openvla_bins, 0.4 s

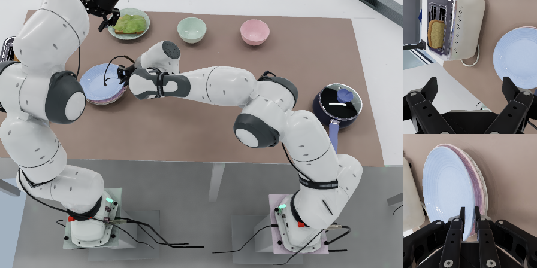R -317 -210 1261, -65 19 74, 73 43 53, 16. L -391 -367 1054, -65 49 58, 70 8 71, 87. Camera 1130, 1 -43 -90

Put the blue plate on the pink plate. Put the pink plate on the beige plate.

128 128 128 128 128 128 47 128 128 128 128 128 128 255
